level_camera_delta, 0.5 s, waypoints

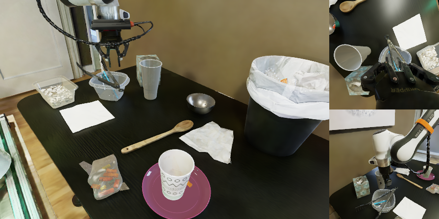R -196 324 816, 6 99 -10, -98 3 -21, 34. Camera 498, 3 56 83, 100 -5 0

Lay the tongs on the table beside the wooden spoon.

R480522539498480503499
